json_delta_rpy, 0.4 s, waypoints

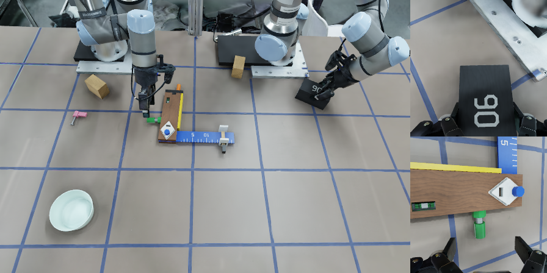R 349 -161 59, 38 -2 -92, 92 -5 38, 87. L 230 485 38, -22 -37 -90, -86 51 0, 71. Camera 891 -2 803, -51 5 -86, 1 100 5

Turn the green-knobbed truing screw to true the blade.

{"right": {"position": {"x": 0.0, "y": 0.1, "z": 0.0}, "grip": 1.00}, "left": {"position": {"x": 0.3, "y": 1.1, "z": 3.2}, "rotation": {"roll": 0.2, "pitch": -0.4, "yaw": 0.5}, "grip": 0.35}}
